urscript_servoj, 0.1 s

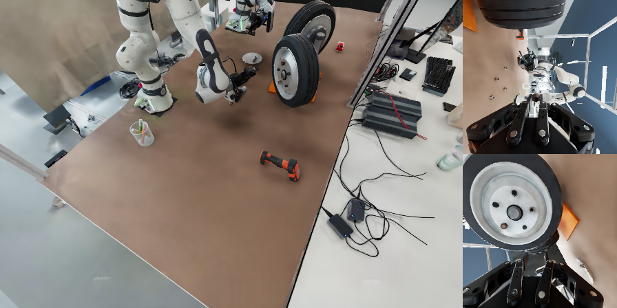R joints 12 16 0 -151 126 99 -54, 454 -209 180, 41 91 -2, -40 16 -90, 42. L joints -33 4 -11 -151 -131 109 71, 287 20 261, 3 -100 0, 1 0 100, 20. Camera 853 -1130 863, -29 48 -83, 87 50 -2
servoj([0.2089, 0.2795, -0.0011, -2.6272, 2.1986, 1.7226, -0.9418]) # right
rq_move(133) # right
servoj([-0.5845, 0.0712, -0.1924, -2.6305, -2.2904, 1.9052, 1.2448]) # left
rq_move(196) # left

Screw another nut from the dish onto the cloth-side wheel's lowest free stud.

servoj([0.2335, 0.1969, 0.0216, -2.7024, 2.1798, 1.7102, -1.0114]) # right
rq_move(132) # right
servoj([-0.5862, 0.0605, -0.1908, -2.6421, -2.2928, 1.8988, 1.2473]) # left
rq_move(255) # left
